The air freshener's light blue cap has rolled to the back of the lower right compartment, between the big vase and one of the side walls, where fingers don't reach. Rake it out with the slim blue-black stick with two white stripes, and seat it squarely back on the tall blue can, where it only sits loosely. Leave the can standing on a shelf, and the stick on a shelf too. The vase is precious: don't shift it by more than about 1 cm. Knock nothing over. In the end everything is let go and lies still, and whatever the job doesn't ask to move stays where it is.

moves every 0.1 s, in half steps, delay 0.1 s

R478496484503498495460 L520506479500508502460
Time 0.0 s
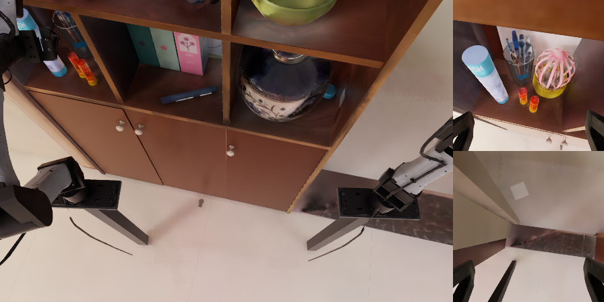C567 R646654377503588547600500494098 L392657390502558581600498499098

R458490470508498492460 L542514458502514502460
R443478458515496484468 L559516442505520503473
R449464464517496484486 L551504454505518503491
R446470463517496484494 L551508455505520503500
R446488463515496484500 L555512453503520503500
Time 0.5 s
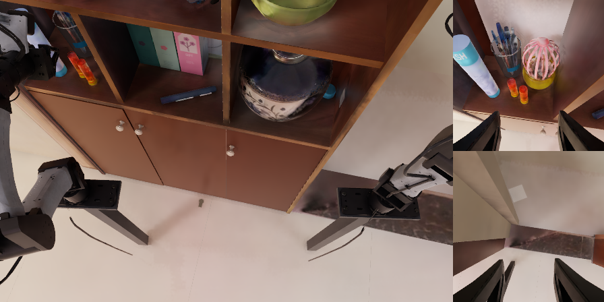C567 R638654370505586550600496495045 L399659381508556582600499491051

R439494456517496484500 L563520443503522503500
R453488466515498486500 L544510457503516503500
R453492464518498488500 L541516464503514503500
R448506463516496488500 L549524464500516502500
R441512456518496488500 L554528459500518502500
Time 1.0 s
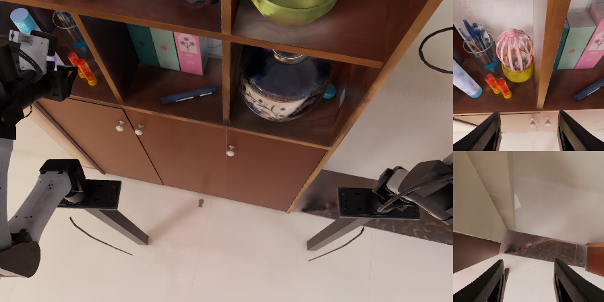C567 R627655363510581557599489498045 L411663372520556581597503474051

R440512452522494487500 L551530470498516502500
R442518454520492487500 L547536483497514503500
R443524458518492490500 L545540490497512505500
R444526459519488492500 L546540504497514505500
R447532457520488496500 L548544514497516505500
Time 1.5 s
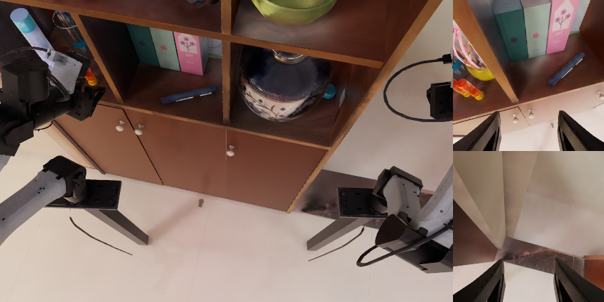C567 R614660352511573567598481505045 L425672366534559573589505455051

R449532458520488498500 L550548519493520506500
R448524463518482500500 L556556522489526507500
R449520464515480505500 L561556525489532507500
R453520464514478507500 L568560521489536507500
R461514474510482508500 L549542509493530504500
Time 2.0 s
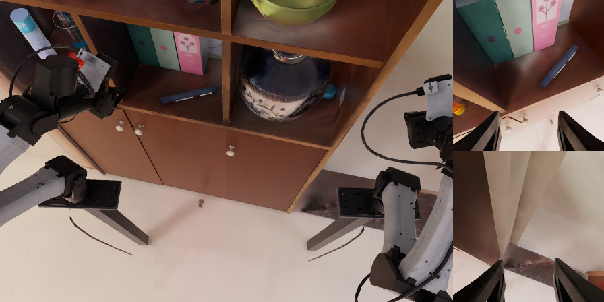C567 R603668344503567575596479515045 L435682372539563567583507444051

R475508471506486509500 L549540507493530504500
R482510467502490510500 L556540514493534504500
R480512459505488511500 L566548522491538504500
R494506473506498509500 L549544509491530504500
R492502473504492509500 L549540507493530504500
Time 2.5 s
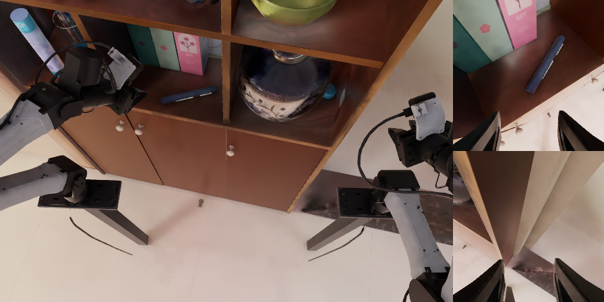C567 R595671337486565575593484532045 L444693378546570554572507431051

R489504470500486510500 L556534514494532501500
R487504462501482512500 L564548520491536504500
R496498472504492509500 L550528511494530501500
R503494485506500507500 L557512518499532496500
R505490495507504505500 L570506527501534494500
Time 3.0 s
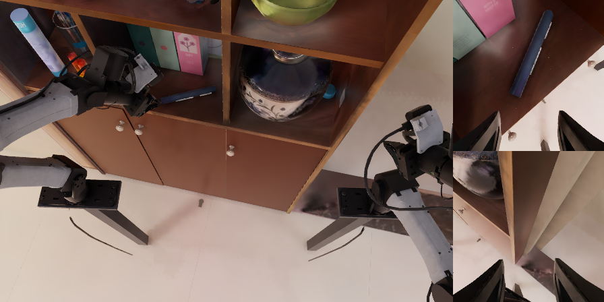C567 R592673332474566571590489543045 L451707380548578540560504420051

R503490497507502503500 L575518532497536497500
R503490495507502503500 L562508521499530496500
R503492495507502503500 L560498519501528494500
R503490495507502503500 L558492520503526493500
R503490495507502503500 L556494522503526493500
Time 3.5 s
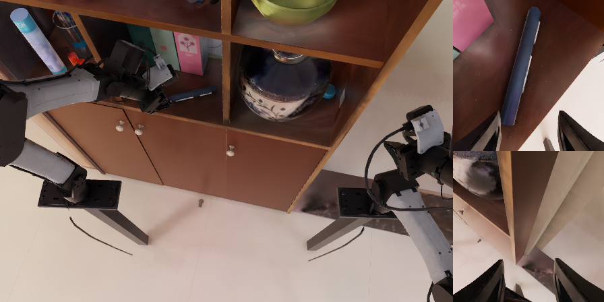C567 R593673332474565571590489543045 L459714385551581529548501412051

R503492497507502503500 L551494517503524493500
R503490497507502503500 L549488516505520493500
R503492497507502503500 L544486513504518491500
R503492497506502501500 L542484513504516491500
R503492497506502501500 L540486513502516491500
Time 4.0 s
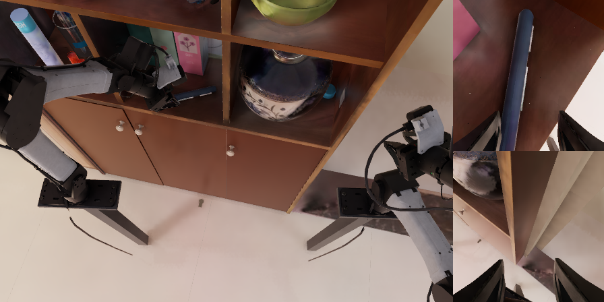C567 R593673332474565571590489542045 L463718387552582522540500408051

R503492495506502501500 L540484513502514491500
R503492495506500501500 L540486513502514491500
R503492495506500501500 L537482508502512491500
R503492497506500501500 L532480507502512491500
R503490497506502501500 L530476505504510491500
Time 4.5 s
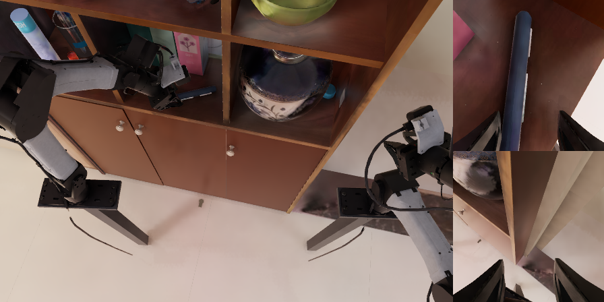C567 R593673332474565571590490542045 L465720388553583520536499407051

R503490497506502501500 L528476506504508491500
R503492495506500501500 L528478504503508493500
R503492495506500501500 L526478504503508493500
R503490497506500501500 L526478504502508491500
R503490497506502501500 L526480504502506491500
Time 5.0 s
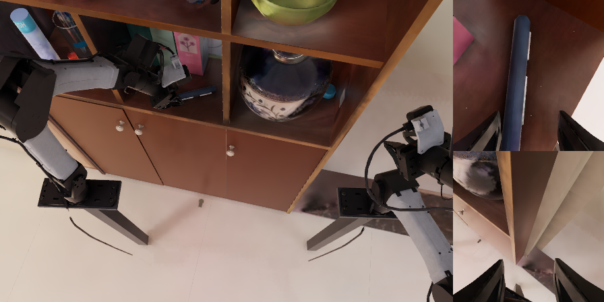C567 R593673332474565571590489542045 L466720389553582519535500406051

R503492497507502503500 L526480504502506491500
R503492495507500503500 L526480504503506493500
R503492495507502503500 L523480503503506493500
R503492497506502501500 L524480505502506491500
R503492497506502501500 L524480505502506491500
R503492497506500501500 L524480505503506493500
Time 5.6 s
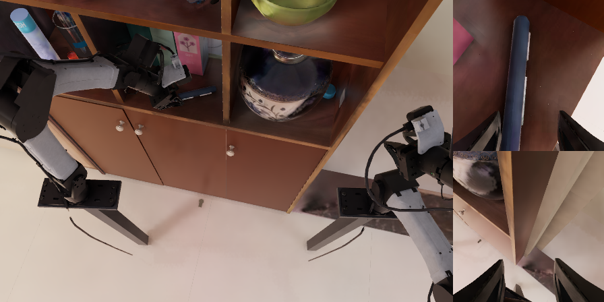C567 R593673332474565571590489543045 L466720388553582519535500406051

R503492497506500501500 L524480505503506493500
R503492497506502501500 L524480505502506491500
R503492497506502501500 L524480505502506491500
R503492497506502501500 L523486519502512491500
R503492497506500501500 L524490534504518491500
R503492497506500501500 L525494537504518491500
R503492497506502501500 L518494535504514491500
R503492497507502503500 L519494522504510491500
R503492497507502503500 L520496518504508491500
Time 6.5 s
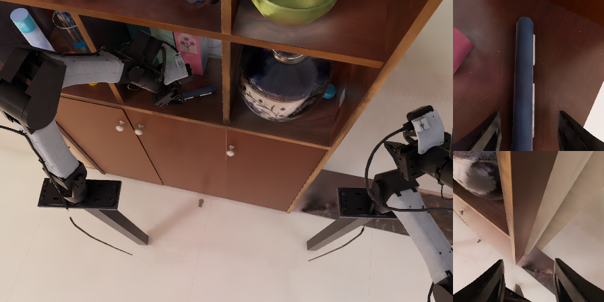C567 R593673332474565571590489542045 L467722392555582516529500404051

R503492497506502501500 L520498516504506491500
R503492497506502501500 L519502512502504491500
R503492497506502501500 L516504509500504492500
R501492496 L515508505499504494500
R501492496506500501500 L513506501497504495500
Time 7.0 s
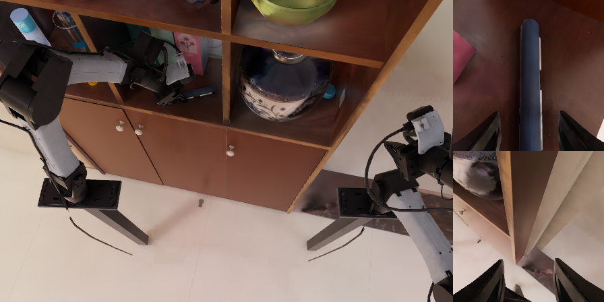C567 R593673332474565571590489542045 L469724394556581517527502404051

R502492498506500501500 L512508499497504495500
R501492496506500501500 L512508499497504495500
R501492496 L512510497497504495500
R501492496506500501500 L511508495497504495500
R501492496 L511502495497504495500
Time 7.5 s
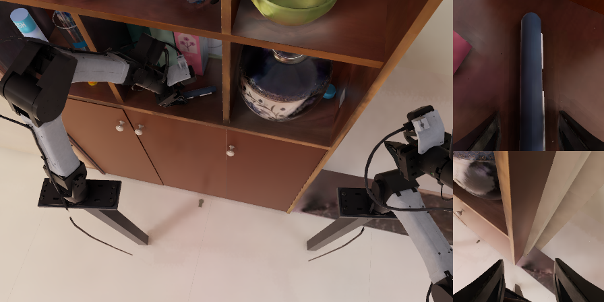C567 R593673332475565572590489541045 L469727394556581517527501404051

R501492496 L509502494497504495500
R501492496 L509502494497504495500
R501492496505500503500 L508502492497504495500
R501492496507500503500 L508502492495504495500
R502492498 L508502492495504495500
R501492496 L508502492495504495500
R501492496 L508502492495504495500
R502492498 L508502492495504495500
R501492496 L509502494497504495500
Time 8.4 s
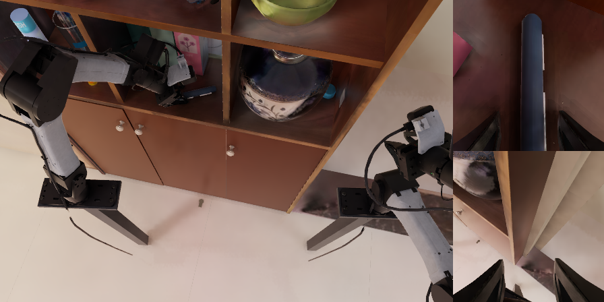C567 R593673332475565572590489541045 L469727394556581517527501404051

R501492496 L507500494
R502492498 L505498497
R501492496 L504498499
R501492496 L504498499
R502492498
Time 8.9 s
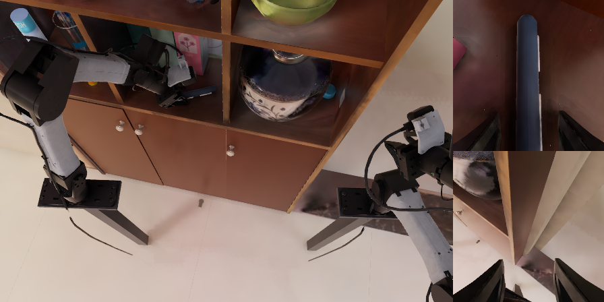C567 R593673332475565572590489541045 L470727394557581515526499404051

R501492496
R501492496
R502492498 L502500500500500500460
R501492496 L502500500500500500460
R501492496 L502500500500500500470
R502492498 L500500500500500500482
R501492496 L500500500500500500482
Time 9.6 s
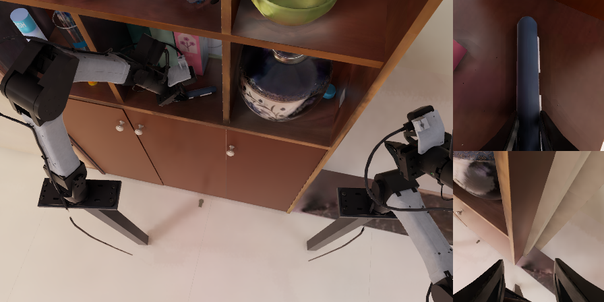C567 R593673332475565572590489541045 L470727394558580515526499403019

R501492496 L500500500500500500482
R502492498
R501492496
R501492496
R502492498
R501492496
R501492496
R502492498
R501492496
R501492496
R501492496
R501492496
R501492496
R502492498
R502492498
R502492498
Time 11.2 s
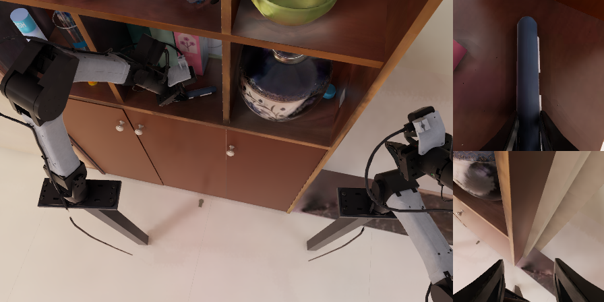C567 R593673331475564572590489541045 L470727394558580515526499403019

R487500497502486508500 L495482487496500501490
R474506496501474512500 L492464475495498503490
R463510500500466518500 L489438461500500500490
R461504507503468522500 L493418459509500496490
R475500508502484518500 L500430473513500493490
R471500515502492516500 L498436464513500493490
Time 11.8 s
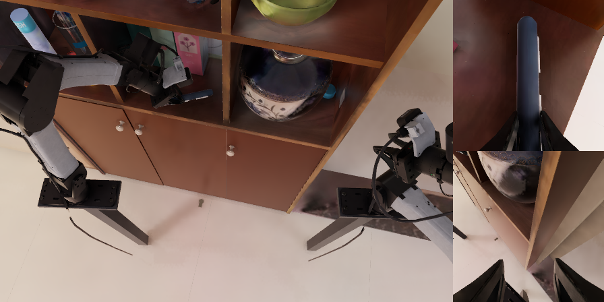C567 R586675330453562562577496563045 L468720387558581513525498403019

R456498524504490516500 L490446449509500496490
R444502523504480516500 L490438437511502495490
R433506519503478514500 L491430443515502493490
R425510521501482514500 L487432443513500493490
R421512524501486512500 L485438442511500495490
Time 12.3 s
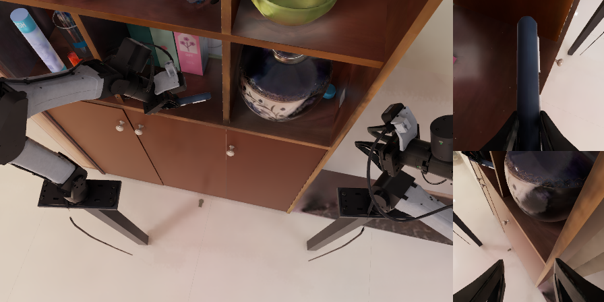C567 R574675335437554557567501574045 L467709376562577515521503402019

R449512518499494504500 L492456463510498498490
R453512517499498504500 L494456464509498496490
R440504514502494510500 L494456454507498496490
R424508509502488510500 L493446444507500494490
R421512504500486508500 L504436444506502492490
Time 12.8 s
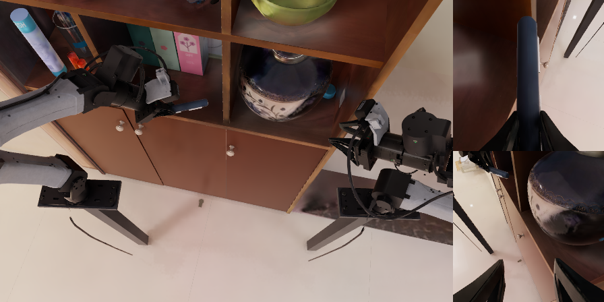C567 R560676337427547550558504581045 L465700366565574516518506402019

R420508500500482510500 L510438444505504493490
R423506495500480510500 L515438449503504493490
R422500489500476508500 L527426455503506493490
R420496481500470508500 L537414457502508491490
R422492481502468510500 L542410458500508490490
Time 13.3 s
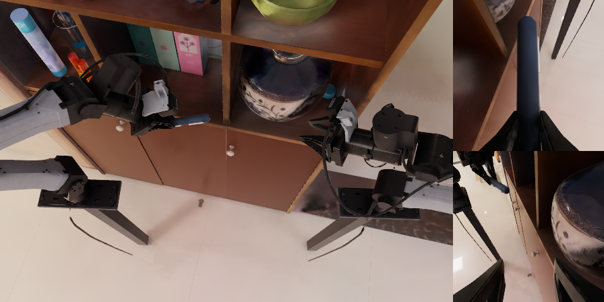C567 R543676339419540543549508587045 L468692352567574509509504400019

R428492480504466509500 L546414459499508488490
R432488483504466509500 L549416462502510489490
R435486486506468509500 L551418462502512489490
R456488487504476507500 L536434477502506491490
R457482493506474509500 L521454491503500493490
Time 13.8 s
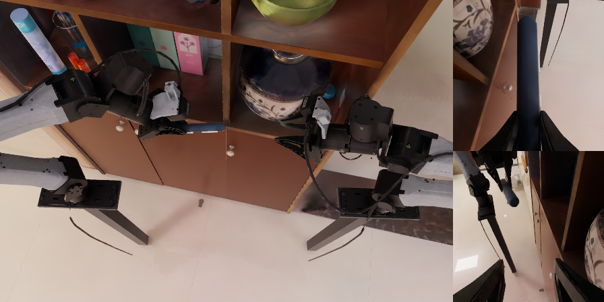C567 R528674337410534527531509595045 L477680342571570499496502400019

R455470500509474512500 L508468500503496495490
R453468500511474514500 L505472503503496495490
R462468496509476510500 L505470505505496495490
R469458499511478514500 L505470505505496495490
R472452502512480516500 L505470505505496495490
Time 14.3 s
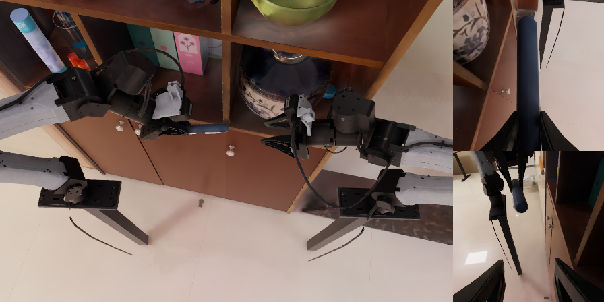C567 R521676338406531515519508598045 L478678341571570497495501400019

R472450504512482516500 L503470505505496495490
R476454503511484514500 L505470505505496495490
R476454503511486514500 L503476503503496495490
R479454505511486514500 L503480503503496497490
R477456507509488514500 L503480503503496497490
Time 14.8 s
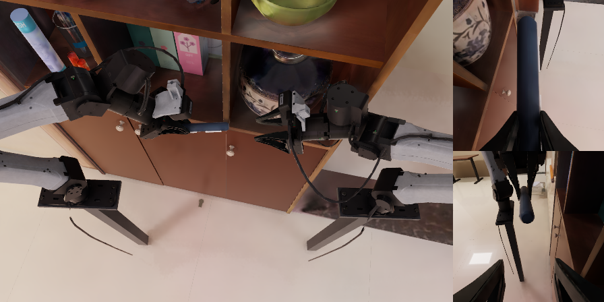C567 R517674338404526508509506599045 L479677341572570498496501400019

R483458506509490512500 L501480504503496497490
R486460503509492510500 L501482504503496497490
R491460504508494508500 L503482503503496497490
R493460504506496509500 L503482503503496495490
R493462506506498509500 L503480503503498495490
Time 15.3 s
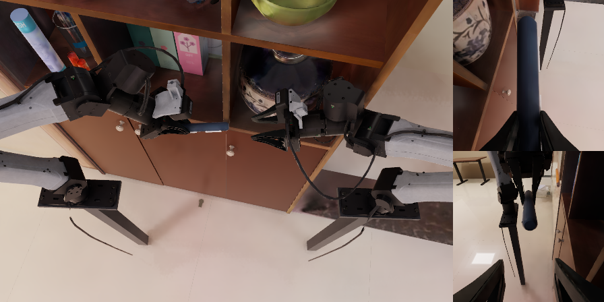C567 R515673339403524503505504600045 L479677341571570498496501400019

R493464506506500509500 L501482504
R493466506506500509500 L503482503503498495490
R493466506506500509500 L503482503503498495490
R493466506506500509500 L503482503503498497490
R495468505506500507500 L501482504503498497490
R495468505506500507500 L503480503503498495490
R495470505506500507500 L503480503503498495490
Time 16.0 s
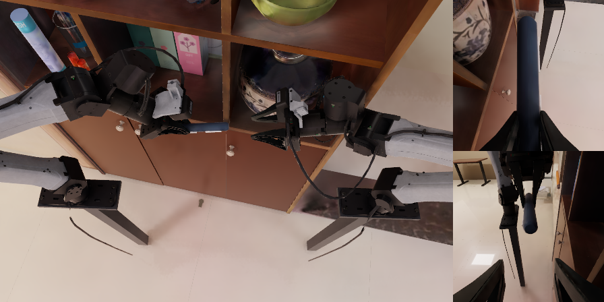C567 R514672339403523503504504600045 L479677341571570498496501400019

R495474505506500507500 L503480503503498495490
R495474505503500505500 L503480503503498495490
R495476505503500505500 L503480503503498495490
R495476505503500505500 L501482504
R497478505503500505500 L501488504
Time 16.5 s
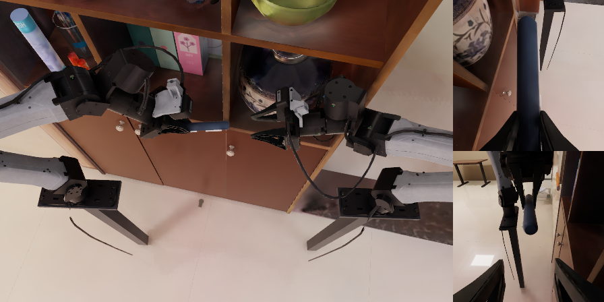C567 R514671339403522503504503600045 L479676341572569498497501400019

R497478505503500505500 L498492502
R497478505503500505500 L498494502
R497478505503500505500 L498494502
R497478505503500505500 L498494502
R497480503 L498494502
R497486503 L498494502
R498494500 L498494502
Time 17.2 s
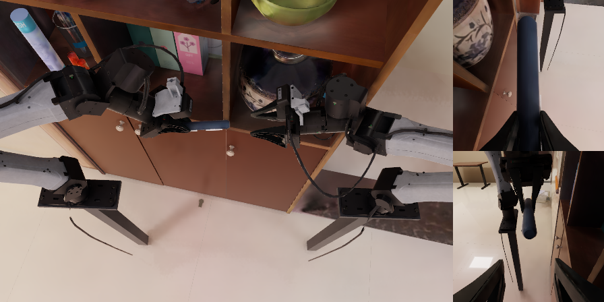C567 R514669339402520504504502600045 L479676341572569499497502400019

L498494502
L498496502
L500498502
hold
hold
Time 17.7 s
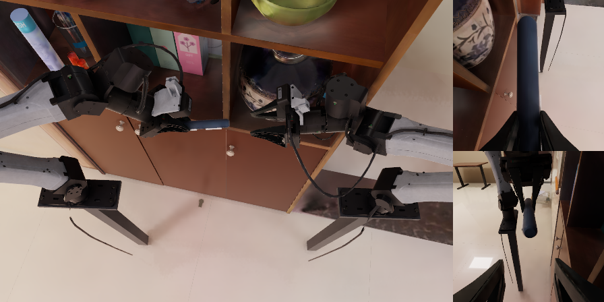C567 R514668339402520504504502600045 L479675341573569499497502400019

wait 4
R480500504
R463498508502500498500
R451504509
R449506503
R465506500
R471506498499502496500
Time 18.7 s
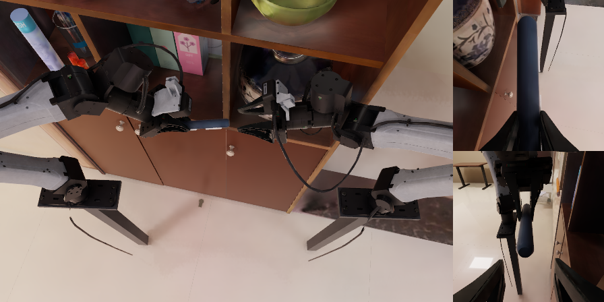C567 R506668341402520502503502600045 L479675341573569500497502400019

R471504498
R477504497
R479508499
R481508498
R479506497
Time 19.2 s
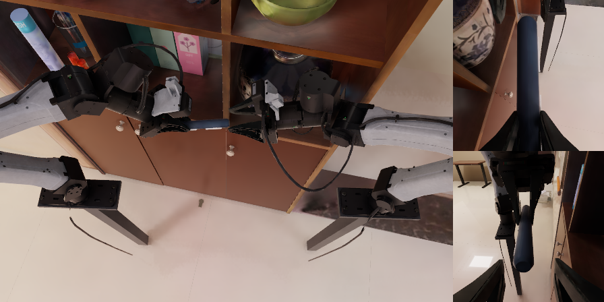C567 R502669342402521502503502600045 L479675341573569500497502400019

R480510494
R480510494499502496500
R480512494
R485510495
R491510496
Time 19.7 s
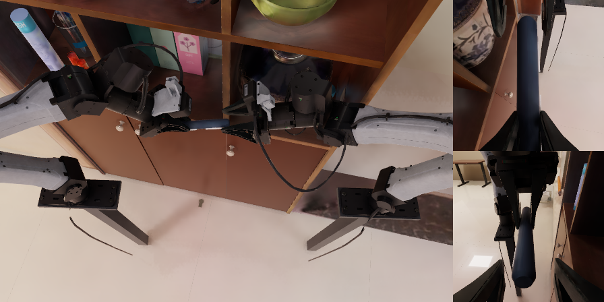C567 R498670342402522502503501600045 L479675341573568500497502400019

R495506495
R495502495
R495502495
R495502495
R497504495
R497504495
R497504495
R497504495
R497504495
R497504495
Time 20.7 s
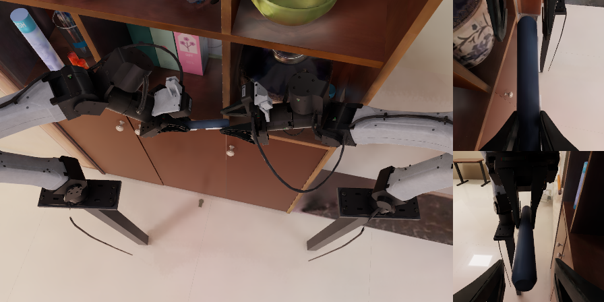C567 R497670341403522503503501600045 L479675341573569500497502400019

R498504498
hold
hold
hold
hold
R500500498498498500460
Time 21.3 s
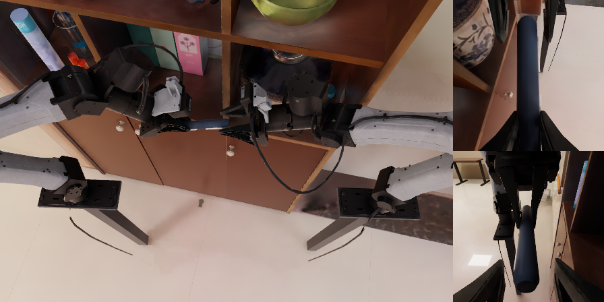C567 R497671341403523503504501600045 L479675341573569500497502400019

R500500498498498500460
R500500498500498500479
R500500500500500500481
R500500500500500500481
R500500500500500500481
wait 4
L500500498500500500540
L500500498500500500540
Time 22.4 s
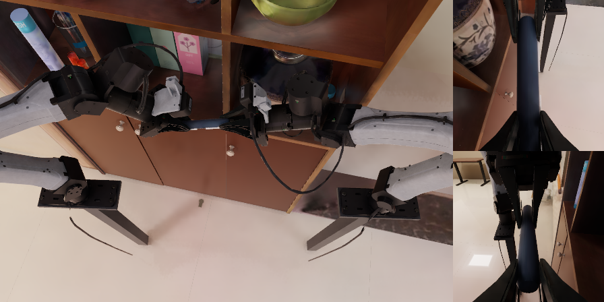C567 R497671341403523503503502600019 L479675342573569500498502400024

L500500498500500500531
hold
hold
hold
hold
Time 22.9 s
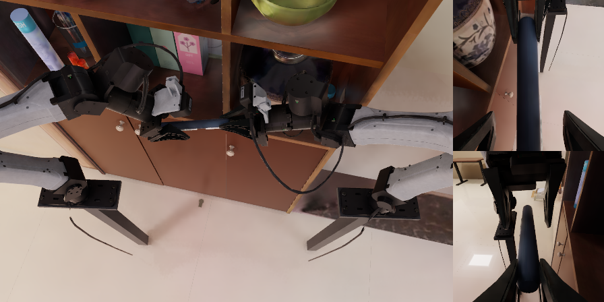C567 R497671341403523503503502600019 L479675342573569500498502400060

hold
L495504495498500502500
L492508494499502504500
L479502488496504509500
L467496483494504512500
L460456488497504507500
L457422493
L467388508507504486500
L475374518512500479500
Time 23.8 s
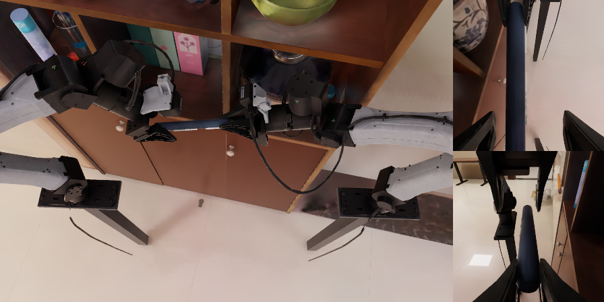C567 R497671341403523503503502600020 L472669339567574497498498400060

L487416513509502484500
L493462504504504491500
L494498499
L493506497
L496504499
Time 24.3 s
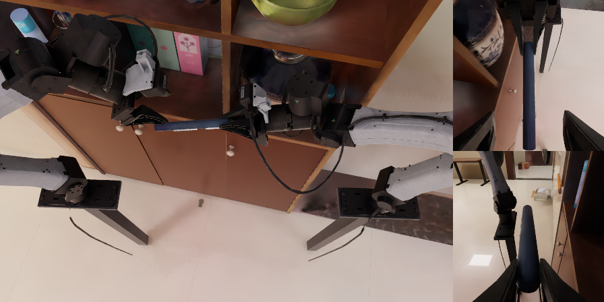C567 R497671341403523503503502600020 L470655341573568501499503400060

L496504499
L496504499
L496504499
L496504499
L496504499
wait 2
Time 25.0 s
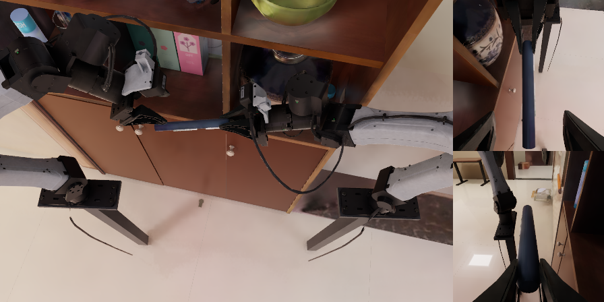C567 R497671341403523503503502600020 L470655341573568500498503400060

hold
hold
hold
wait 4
R511500485496510491490 L480506519505486497516
R524502472492522483490 L461508536512472491516
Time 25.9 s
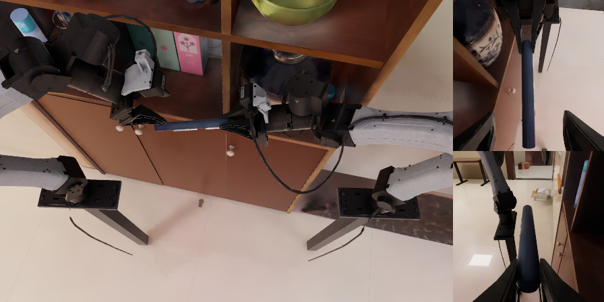C567 R497671341403524503504502600020 L469655341573568500498503400064

R537492465494534481490 L444512543514464489508
R545478473496542482490 L437518547514460491500
R552484484496548482490 L437524549511458493500
R554486492496552482490 L437528549509458494500
R560488494496554482490 L439526549509460494500
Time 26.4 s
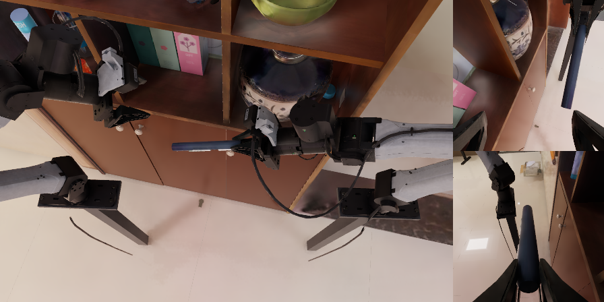C567 R505674329411543515519505598019 L458656348577559523519512403076

R563488498496554484490 L439526549510460491500
R568488501499556486490 L439522547510462491500
R572492502499556486490 L441526546508462492500
R577496503499558488490 L442522544510466490500
R577498505500558492490 L443520540512468489500
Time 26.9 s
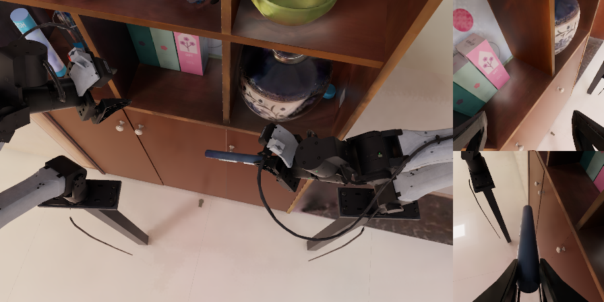C567 R519678321429561534543499590020 L443659358571549550548519414076

R576500507503558495490 L443520540512468489500
R574504510503556495490 L445518539512470489500
R571512513503556497490 L441520540510468490500
R567518514505554497490 L439522538509468488500
R565520516506554499490 L444520535509470488500
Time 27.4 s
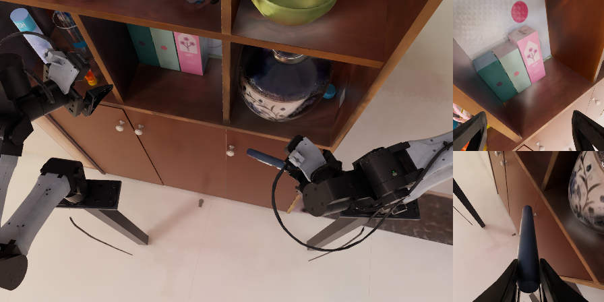C567 R537682319453570553565487575020 L429661367557538573571522433076

R563520516508552500490 L450516534509472488500
R560522521508552500490 L448516534509470488500
R559526526510552500490 L439518538509464486500
R557530534514550499490 L431522540507462484500
R556534541518548496490 L429524541506460482500
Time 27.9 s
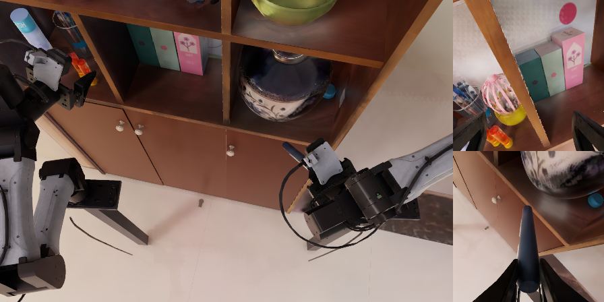C567 R551688321478571567582477552020 L416662376539525589586525455076

R558540555523546491490 L427524541508460480500
R558542565528544487490 L425524540508458480500
R556538575534542486490 L421526539508454480500
R553532580538540485490 L419528539508452480500
R547526588542534486490 L415530540507452478500
